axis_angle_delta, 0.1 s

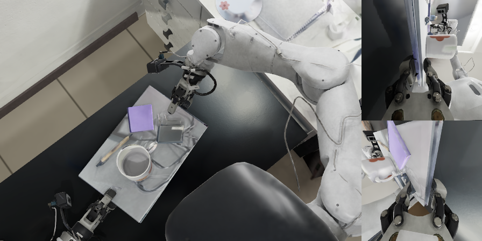R 436 -160 35, -18 68 -71, 18 -69 -70, 49. L 350 139 30, 27 -95 -15, 4 -14 99, 14. Camera 174 28 1206, 18 -15 -97, -63 -78 0

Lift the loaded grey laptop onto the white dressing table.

right position: -0.6 0.7 1.1; rotation: 0.92 -0.05 0.40 2.6; gripper: 4.4
left position: -0.3 -1.6 0.2; rotation: -0.88 0.40 -0.26 1.0; gripper: 0.0
